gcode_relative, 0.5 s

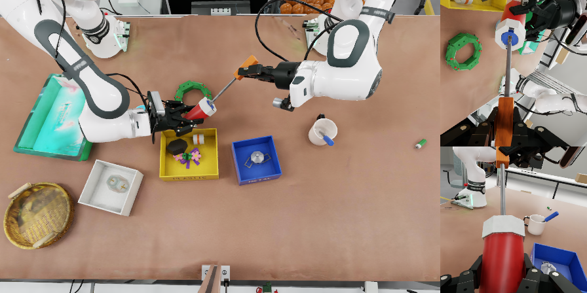R 470 -55 234, -30 89 -34, 91 37 17, 53. L 390 95 356, -38 -82 -44, 26 -55 80, 22. Camera 860 33 1039, -32 -1 -95, 0 100 -1

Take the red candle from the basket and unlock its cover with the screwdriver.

T1 G91 G1 X0.7 Y-0.1 Z0.1 A-0.1 B-0.3 C0.0 S13.1
T2 G91 G1 X-0.3 Y-0.3 Z0.4 A0.1 B0.0 C-0.3 S0.0
